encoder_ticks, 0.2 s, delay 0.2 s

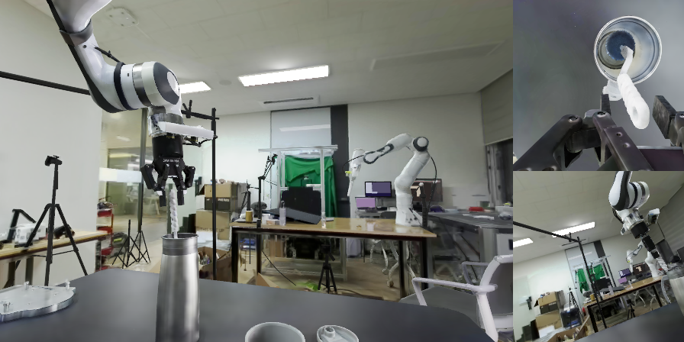R joints -2 12 19 -110 -13 118 -49, 570 131 309, -2 -15 -99, -95 32 -3, 45. Camera 86 -321 333, 91 41 8, 42 -91 0
2029,2189,2262,792,1905,3391,1495,45

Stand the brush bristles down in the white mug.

2026,2177,2261,776,1905,3401,1498,44
